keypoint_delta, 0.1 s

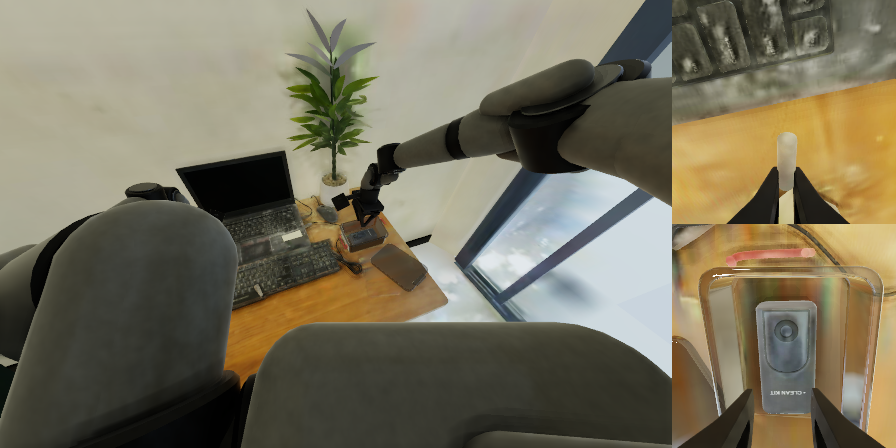R 86 468 467, -10 99 -7, -31 3 95, 29. L -470 506 426, -14 99 -4, 17 -1 -99, 7. Base. Camera 569, 0 72 70, 100 0 0

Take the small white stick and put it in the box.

R502496504485495483485499493 L513482500520501506521501492 B500500500
